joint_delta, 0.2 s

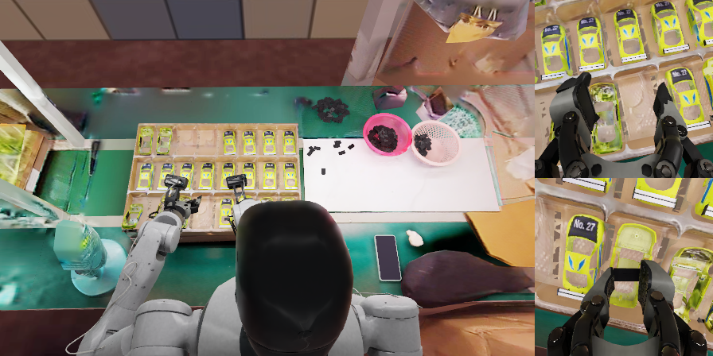R joints -67 -108 51 -88 -104 28 87, 404 93 122, 41 14 -90, 22 -97 -5, 27. L joints 96 -48 -88 -125 50 11 -51, 426 279 185, 73 -17 -67, -22 -98 0, 65. Camera 29 29 1281, 39 -2 -92, -3 -100 1

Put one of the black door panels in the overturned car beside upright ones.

R500502500500500500501473 L500500500500500500500499
